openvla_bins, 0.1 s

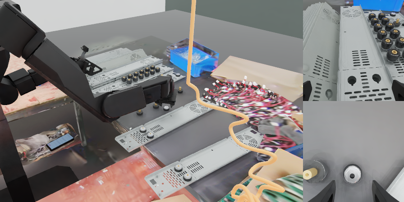R 72 18 1260, 10 56 82, 97 12 -20, 46. L -310 -188 1466, 72 3 69, 63 38 -67, 99. Camera 687, -1 -86 -50

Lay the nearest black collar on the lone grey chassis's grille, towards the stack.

128 130 132 128 128 128 116 128 128 128 128 128 128 253
